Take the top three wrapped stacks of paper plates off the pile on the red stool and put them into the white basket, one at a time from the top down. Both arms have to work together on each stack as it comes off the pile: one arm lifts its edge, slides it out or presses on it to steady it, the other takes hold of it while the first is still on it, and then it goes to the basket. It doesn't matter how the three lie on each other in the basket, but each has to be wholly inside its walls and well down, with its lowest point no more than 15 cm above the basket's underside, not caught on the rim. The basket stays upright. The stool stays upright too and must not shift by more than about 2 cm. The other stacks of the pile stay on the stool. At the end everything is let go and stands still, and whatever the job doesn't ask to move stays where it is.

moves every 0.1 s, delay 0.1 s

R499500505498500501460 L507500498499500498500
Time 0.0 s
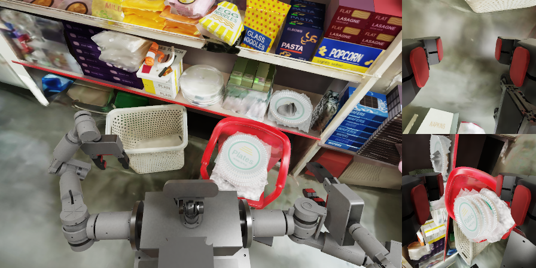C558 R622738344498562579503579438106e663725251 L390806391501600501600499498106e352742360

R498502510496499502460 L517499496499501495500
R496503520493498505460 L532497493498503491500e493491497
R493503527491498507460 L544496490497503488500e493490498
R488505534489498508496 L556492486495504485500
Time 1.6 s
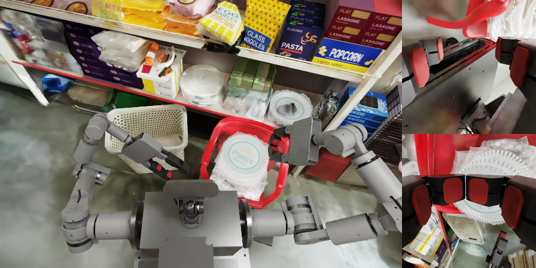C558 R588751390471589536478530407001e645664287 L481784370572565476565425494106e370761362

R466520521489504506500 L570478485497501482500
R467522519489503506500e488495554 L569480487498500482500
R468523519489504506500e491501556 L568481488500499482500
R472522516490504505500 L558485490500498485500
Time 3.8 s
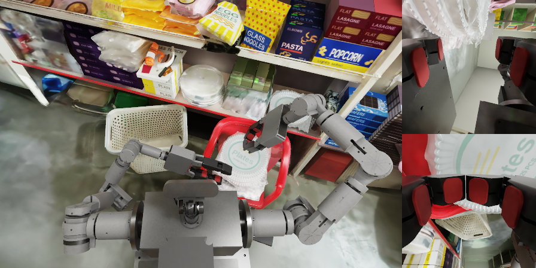C558 R564768405460590514467500406001e636662326 L535771362594526478525403495106e394787348

R500510500
R500508501e507506504
R500504501e506505503
hold
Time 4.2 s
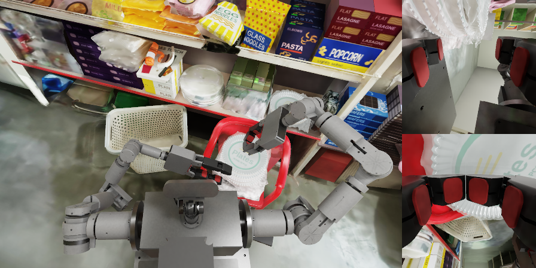C558 R565772405460590514467500405001e637663327 L535771362594525478525403495106e394787348

hold
hold
R499500497
R498501494
R495501487
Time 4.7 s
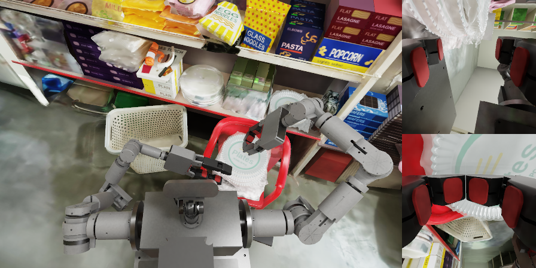C558 R564772404460590515468501405001e638664326 L535771362594525478525403495106e394787348

R493501480
R491500476
R491500475
R491500474
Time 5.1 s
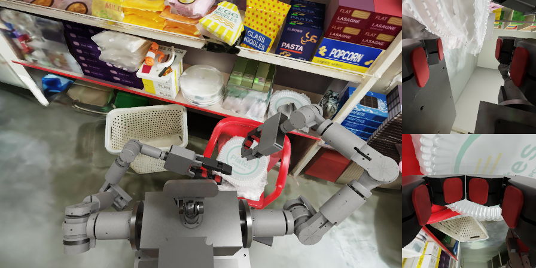C558 R561772396460590515468501405001e639662321 L535771362594525478525403495106e394787348

R491500474
R491500476
R492500478
R494500484e504501492
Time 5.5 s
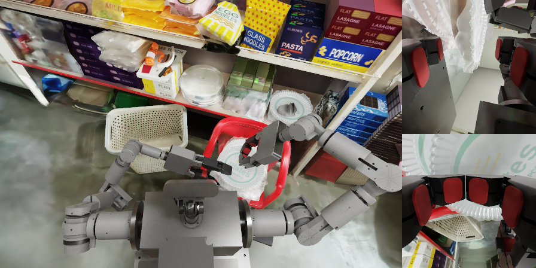C558 R558772386460590515468501405001e640661314 L535771362594525478525403495106e394787348

R496500490e504502496
R499500496
hold
hold
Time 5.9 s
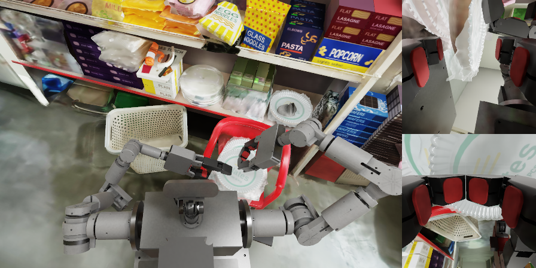C558 R556772382460590515468501405001e641661312 L535771362594525478525403495106e395787348

hold
R500501500 L500501500500500500460
R500503500 L500503500500500500460
R500502500 L500506500500500500460
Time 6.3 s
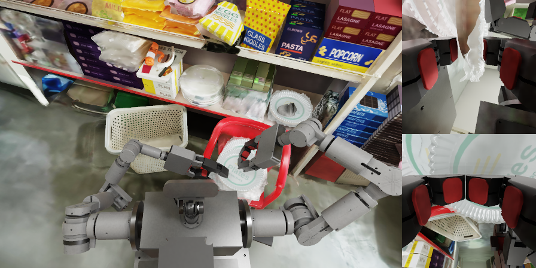C558 R556772382460590515468501405001e641661311 L535772362594526478525403495060e394787348

L499508501500500500460
L499508500500500500480e492501498
L500509499500500500483e492501499
L500506500500500500494
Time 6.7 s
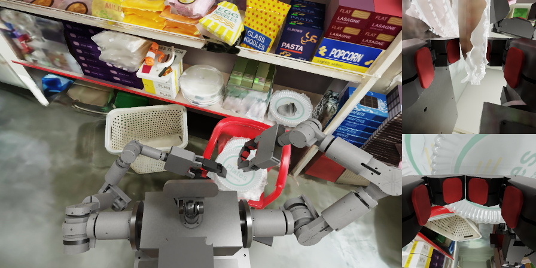C558 R556772382459590515468501405001e641661311 L535774362594525478525403494015e393788347

L500505500
L500503500
hold
hold
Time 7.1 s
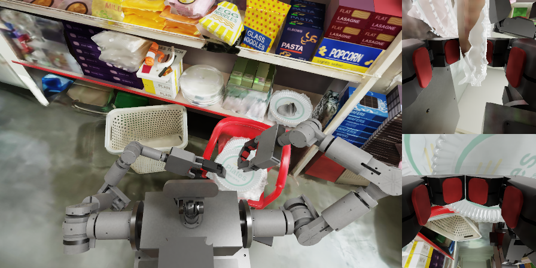C558 R556772382459590515468501405001e641661311 L535775362594525478524403493008e392788347

hold
R501491501 L499495500
R501482502 L498490500
R511470514 L494479501
R520462526 L490470503
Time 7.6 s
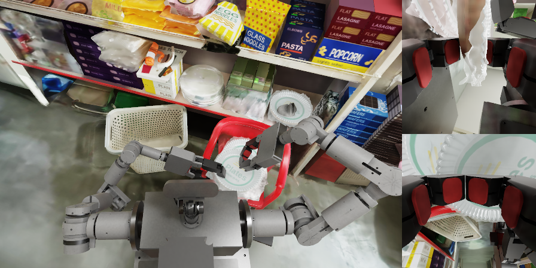C558 R558768383460591514467500405001e641661312 L534773362594525478525403496007e392787348

R529472537 L486468505
R534485541 L483469505
R527494533 L486478504
R518499521 L490487502
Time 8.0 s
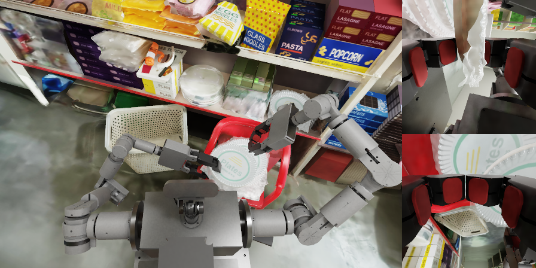C558 R570757398460590515467501406001e641662319 L528761364594525478525403496003e390781353

R507500509 L495494500
R502500503 L498498500
hold
hold
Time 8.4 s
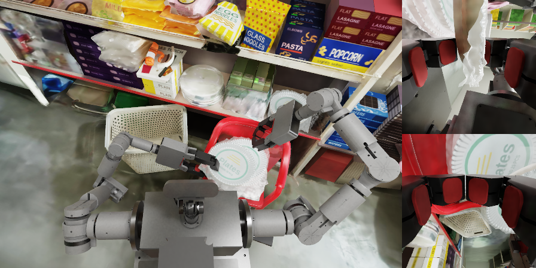C558 R573757402460591515467501406001e641663322 L526759364594525478525403496003e388780355

hold
L495499504
L490498508501499500497
L479496517501498501497
L470496524501497502497
L459494531502495503497
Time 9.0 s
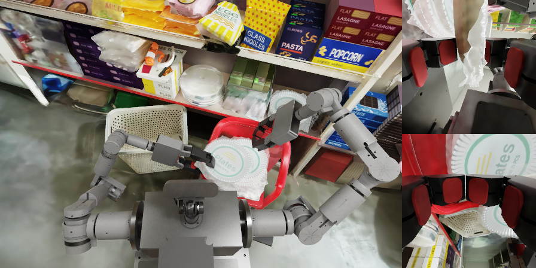C558 R573757402460591515467501406001e641663322 L520758369594526480526404495003e384777355

L451493536502494503497
L446493540502493504497
L445494540502493504497
L445497540502493504497
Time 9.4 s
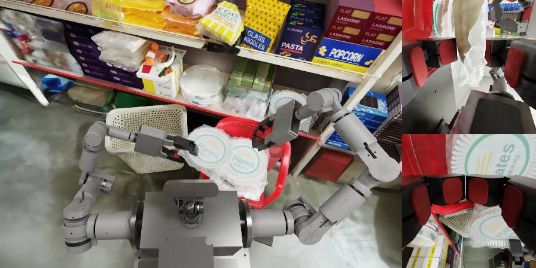C558 R573757402460591515467501406001e641663322 L499755384594532489531405496003e372771357

L445499540502492505497
L446502541503491506497
L446504543503491506497
L447509543502491507497
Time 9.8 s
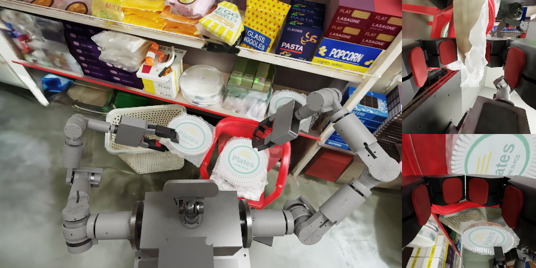C558 R573757402460591515467501406001e641663322 L476756401592539502539408498003e360762356

L448511543502491508497
L449514543502491508497
L450517544502491508497
L451521543502492509497
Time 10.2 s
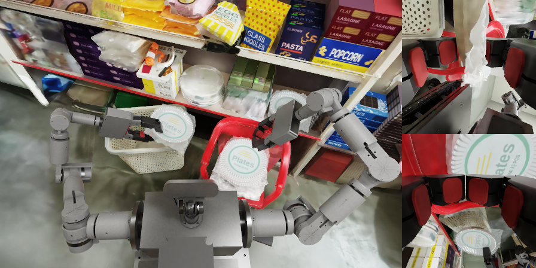C558 R573757402460591515467501406001e641663322 L454761419586549514549413501003e352754355

L451523543502492510497
L454526541502492511497
L456529539502492512497
L464528531502494511497
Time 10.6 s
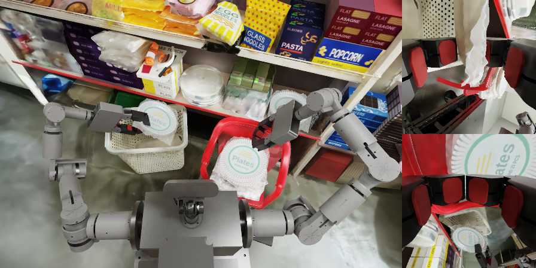C558 R573757402460591515467501406001e641663322 L434771436576560525561421506003e349747355

L471526525502496509497
L481519516502498507497
L489514510501499505497
L495507504
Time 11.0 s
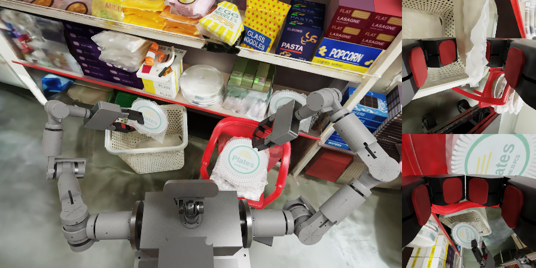C558 R573757402460591515467501406001e641663322 L423781444566569530570429508003e348745356

L499501501
hold
hold
L503506501500500501497
L507512501499500503497
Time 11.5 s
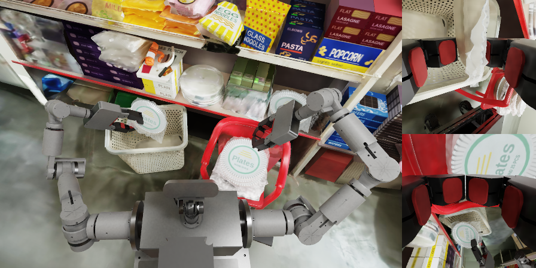C558 R573757402460591515467501406001e641663322 L422783445565570531571430508003e349745356

L513522503498501506497
L519534503497502508497
L523546504497503509497
L525554504497503510497
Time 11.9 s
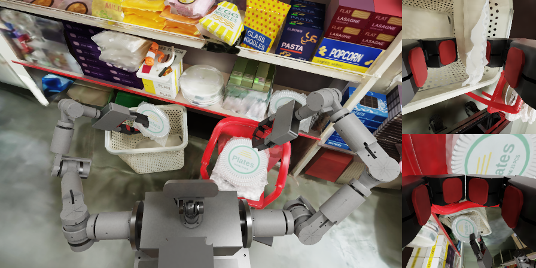C558 R573757402460591515467501406001e641663322 L428794446559576527577437509003e354746359

L525558504497502510497
L524560503497501509497
L521561503497501509497
L521562503497501508497
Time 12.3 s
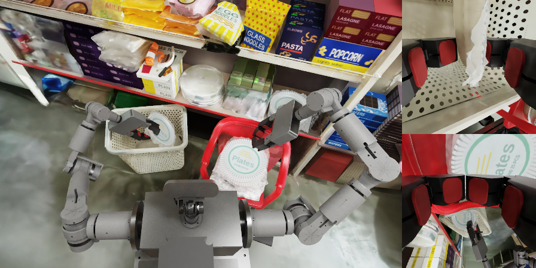C558 R573757402460591515467501406001e641663322 L438818448548585522585449509003e365751364

L519562503498501507497
L516562502499501507497
L510563501499501505497
L506563500499501504497
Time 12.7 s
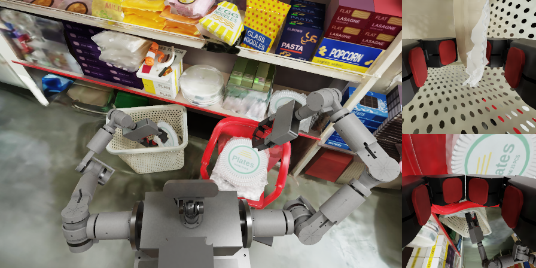C558 R573757402460591515467501406001e641663322 L445844449540590518590458509003e375757366

L502556500
L501547500500500502498
L500536500
L499527500
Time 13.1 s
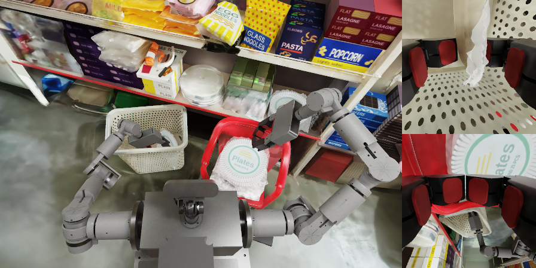C558 R573757402460591515467501406001e641663322 L445867449536592517592462510003e382763365

L494523499e503510495
L491522499
L488521498
L486519498
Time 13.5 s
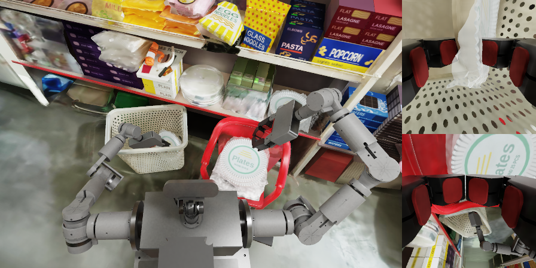C558 R573757402460591515467501406001e641663322 L443875450536591518592462509003e383766364

L485519498
L484518498
L485515499
L487512499
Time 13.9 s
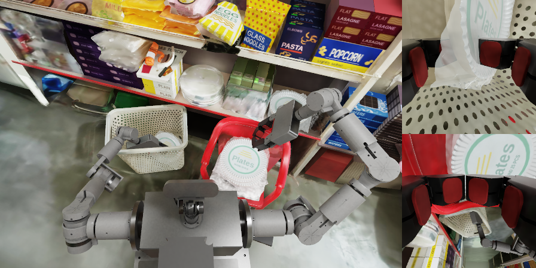C558 R573757402460591515467501406001e641663322 L438882449537591518592461509002e383767363

L493506499
L498502499
hold
hold
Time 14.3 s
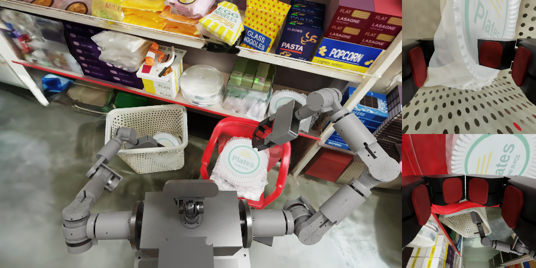C558 R573757402460591515467501406001e641663323 L435885448537591518592461509002e382767363

hold
hold
R495504500 L499500500500500500540
R491509500 L498500500500500500540
R483519501500498500500 L498500500500500500540
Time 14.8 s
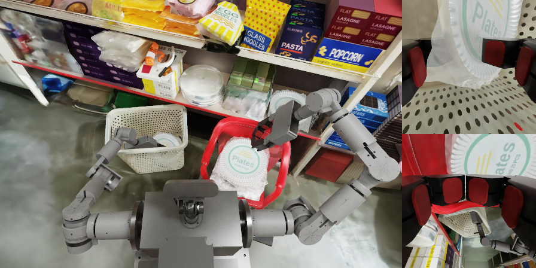C558 R571758402460590515468501405001e640663323 L435885448537591518592461509035e382767363

R477528501 L499500500500500500540
R480536500500498500500 L500500500500500500540
R485539500 L500500500500500500526
R493531500 L500500500500500500526
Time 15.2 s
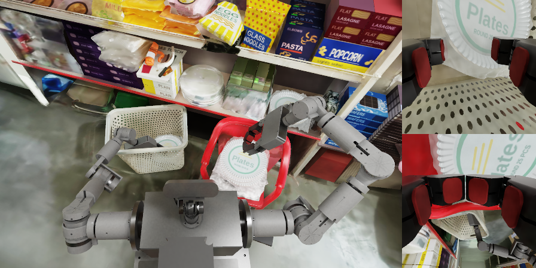C558 R563770402459590513470501405001e639664326 L434885448537591517592462509093e382767363

R498522501 L500500500500500500509
R500514501
R500509502
R500505500
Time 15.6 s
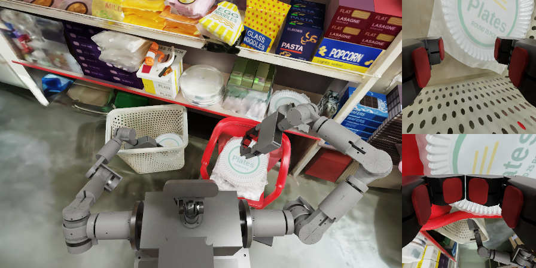C558 R562778402459590514470501405001e639665328 L434885448536591517592462509106e382767363

hold
hold
hold
R499500495 L501492500
R498500491 L502485500501500499500
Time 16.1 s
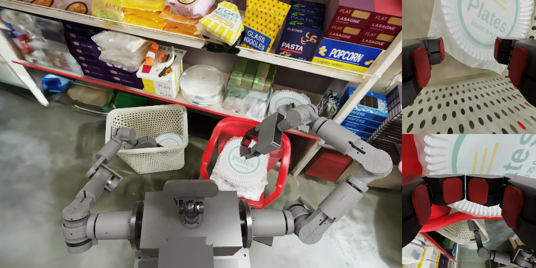C558 R562779402459590514470501404001e639665328 L434885448537591517592462509106e381767363

R496500481 L505471499501502497500
R493500474 L506460498500503496500
R492501469 L509445498500503495500
R492500469 L511435499501503494500
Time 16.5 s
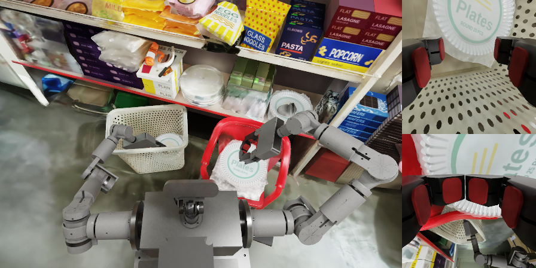C558 R560779394459590514471502404001e641664322 L437872447541590517590458506106e376766362

R493499470 L511431498501504494500
R493500471 L511431497501504494500
R494500478 L513429496501504493500
R496499486 L513430494501505493500
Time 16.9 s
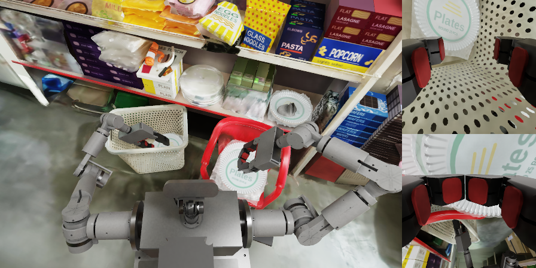C558 R557779382459590514471502404001e642662314 L442843446550585516586449500106e370759363

R499500493 L514430493501505493500
R500500498 L515431491500505493500
Re495497500 L516431488499505493500
Re495497500 L517431486499505492500
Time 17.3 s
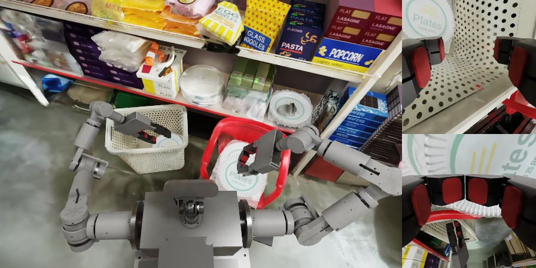C558 R556779380459590514471502404001e642662312 L448814443559580512580441494106e368749366

L520434480499506491500
L522437475498506491500
L525445464496507491500
L528451456495507490500
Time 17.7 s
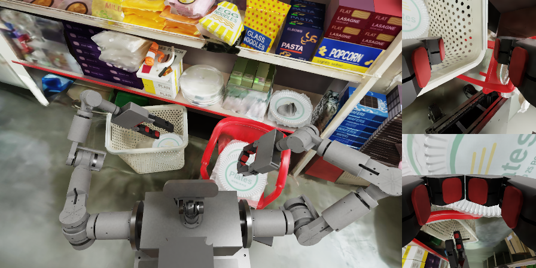C558 R556779380459590514471502404001e641661312 L457787434570572505572431489106e369740369

L530462448494507490500e505515498
L531472443493507490500e506526496
L533483440493506491500
L534488439493506491500
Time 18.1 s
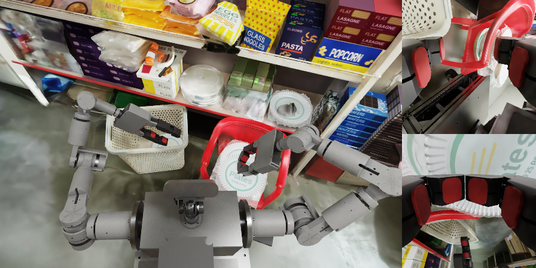C558 R556779380459590514471502404001e641661311 L470772413579561493560420489106e370745368

L536494439493506491500
L539497440493505491500
L543501442494504491500
L545504445495504492500
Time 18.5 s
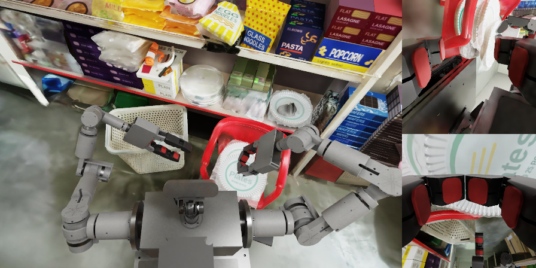C558 R556779380459590514470502404001e641661311 L487770388585548481548413493106e374761363

L550508450495504492500
L554510455496502491500
L557513463498501491500
L559515470499500492500
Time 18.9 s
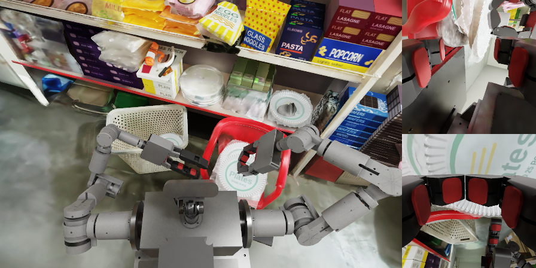C558 R556779380459590514470502404001e641661311 L508773368590536475537407495106e383779354

L552513480499499493500
L544509486500499494500
L534507493501499496500
L527505494501499497500
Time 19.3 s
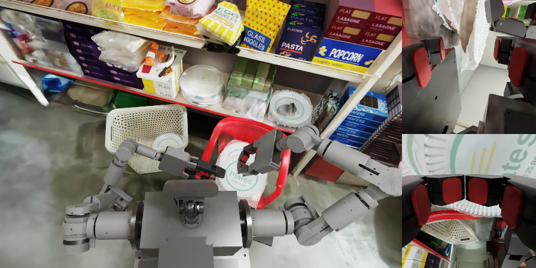C558 R556779380459590514470502404001e641661311 L529778360593528475528404496106e395790345

L521503496501498497500
L518502496e498504496
L509501499e493499502
L502500501
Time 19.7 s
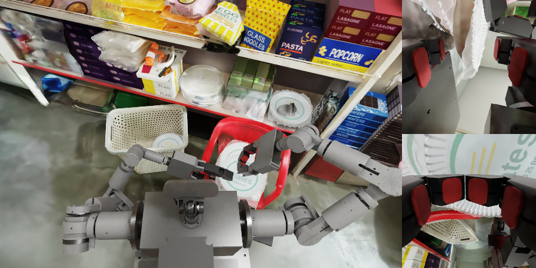C558 R556779380459590514470502404001e641661311 L537779358594525477524403495106e398792342

hold
hold
hold
R500501500 L500501500500499500460
R500502500 L500503500500499500460
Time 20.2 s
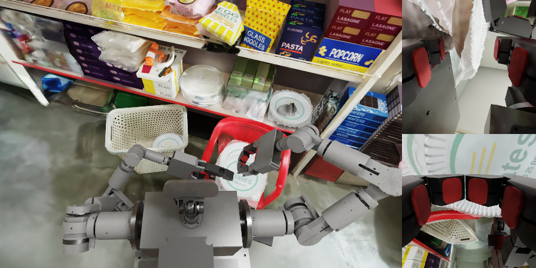C558 R556779380459590514470502404001e641661311 L538780359594525477525403495081e397792342

L500505500500500500460
L500507500500500500460e491499501
L500507499500500500480e489499501
L500507499
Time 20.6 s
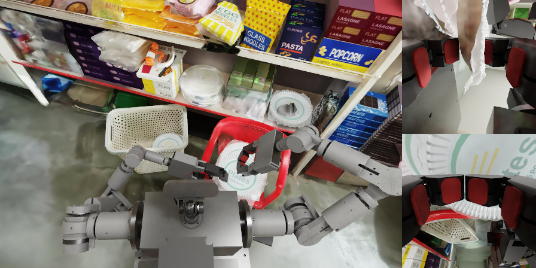C558 R555779380459590514470501405001e641661312 L538782359594525478525403494012e396792342

L500505500
L500504500
L500502500
hold
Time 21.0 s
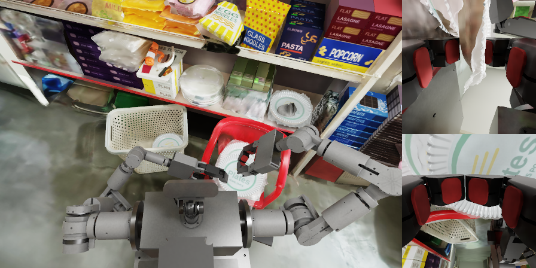C558 R556779379459590514470501405001e641661312 L538783359594525478524403493011e394792341

hold
hold
R501490501 L499495500
R502480502 L498490500
R512470517 L494480501
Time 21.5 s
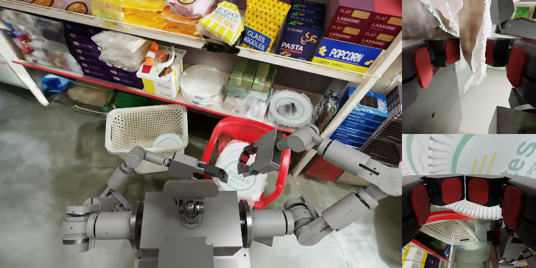C558 R557778379460591513470501405001e642661312 L538782359594525478525403495010e394792342

R521463532 L490470503
R528472543 L486467505
R533486546 L483469505
R526495536 L486479504e487488512
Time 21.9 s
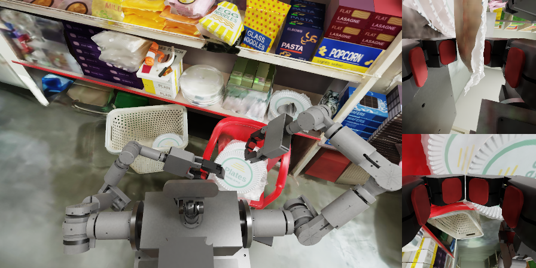C558 R566765393459590514470501405001e642662317 L533771360594526478525403496005e393788347

R517499524 L490487502e488492508
R507499511 L495494501
R502500503 L499498500
hold
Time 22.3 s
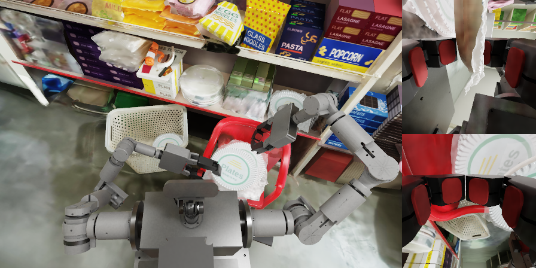C558 R573765402460591514469501405001e642664323 L529767361594526478526403496005e389784350

hold
hold
hold
hold
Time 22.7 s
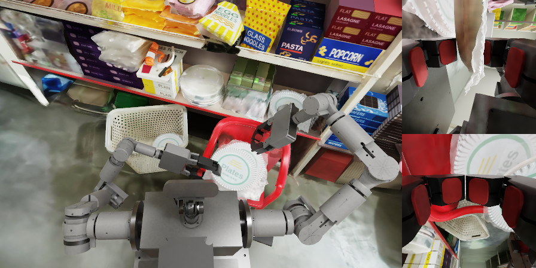C558 R573765402460591513470501405001e642664323 L529767361594526478525403496005e389784350

L494498505
L488496510500499500497
L476491518499498501497
L467488525499497501497
L457483533499495501497
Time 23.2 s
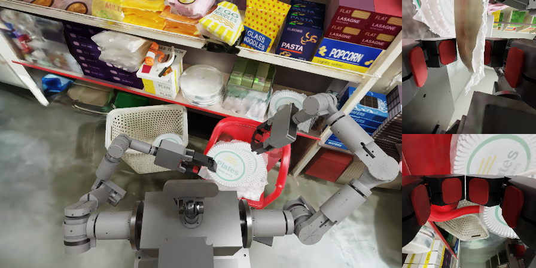C558 R573765402460591513470501405001e642664323 L522764367594526480526403497004e384782352

L450483537499494502497
L447483540499494503497
L446484540499494503497
L446487541499492504497
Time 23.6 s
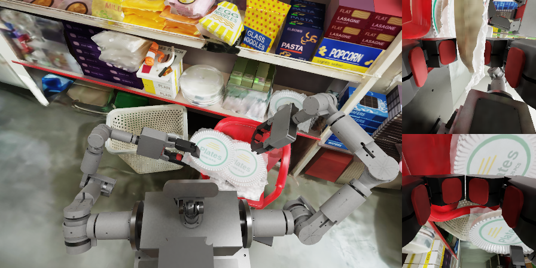C558 R573765402460591513470501405001e642664323 L501757382595528487529404500004e372773355

L446490542499492505497
L447496545499491506497
L448501546498491506497
L450507547498491507497
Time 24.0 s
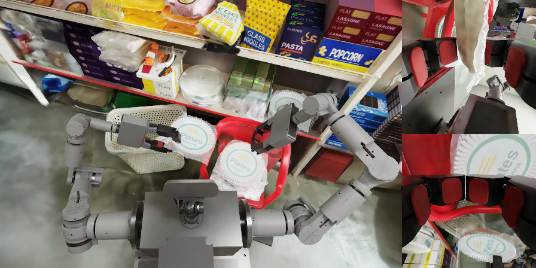C558 R573765402460591513470501405001e642664323 L478754400594535498535407506004e361762356

L451511547499491509497
L453516548499491510497
L455519549499491510497
L458525548500491511497
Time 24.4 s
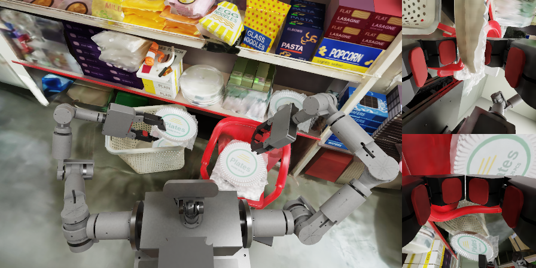C558 R573765402460591513470501405001e642664323 L458760420588547509546412514004e355751358

L459529547501492512497
L464536546502494514497
L468541545503495516497
L476551534505498517497
